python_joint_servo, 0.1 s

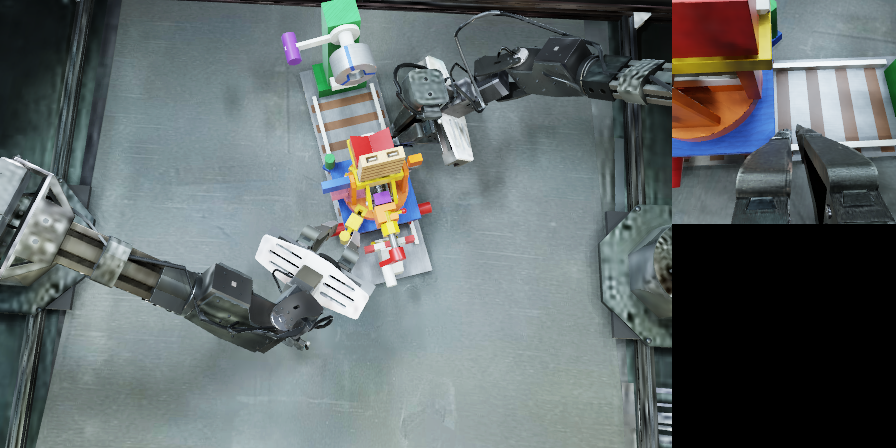R joints -42 14 33 79 40 -121, 172 -62 54, -21 73 -65, 96 28 1, 2. L joints -17 21 13 56 60 68, 23 2 85, 65 -34 -68, -46 -89 0, 21. Camera -184 7 948, 25 1 -97, 5 -100 1
right.servo_j([-0.724, 0.240, 0.581, 1.387, 0.703, -2.111])
right.gripper.move(0.002)
left.servo_j([-0.298, 0.364, 0.230, 0.981, 1.048, 1.179])
left.gripper.move(0.021)

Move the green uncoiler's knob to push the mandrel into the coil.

right.servo_j([-0.722, 0.241, 0.582, 1.380, 0.709, -2.109])
left.servo_j([-0.307, 0.364, 0.225, 0.981, 1.049, 1.174])
left.gripper.move(0.019)
